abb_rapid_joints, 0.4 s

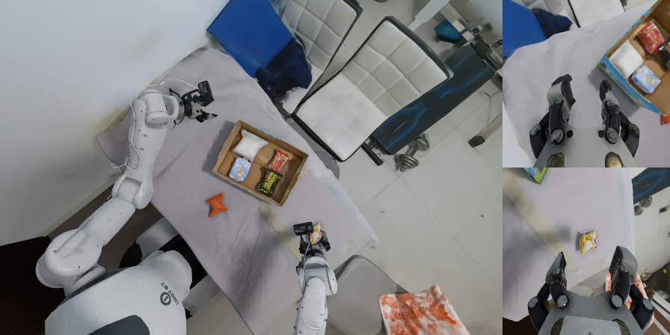R joints -1 -45 -1 -81 -28 -24 55, 562 -218 160, 37 19 -91, 88 -40 28, 84. L joints 51 -73 -116 -78 62 -45 -80, 565 434 200, 66 -25 -71, -34 -94 1, 47. Camera 498 86 1146, 5 7 -100, 78 -62 -1
T_ROB_R: MoveAbsJ [-0.6,-45.4,-1.5,-80.9,-28.2,-23.8,55.5], vmax, fine, tool0;
T_ROB_R: g_MoveTo 84.2;
T_ROB_L: MoveAbsJ [50.7,-72.9,-116.1,-77.8,61.6,-45.4,-80.3], vmax, fine, tool0;
T_ROB_L: g_MoveTo 47.2;

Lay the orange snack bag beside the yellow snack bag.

T_ROB_R: MoveAbsJ [-5.5,-62.3,-1.4,-88.8,-24.4,-6.1,60.9], vmax, fine, tool0;
T_ROB_R: g_MoveTo 85.2;
T_ROB_L: g_MoveTo 47.7;
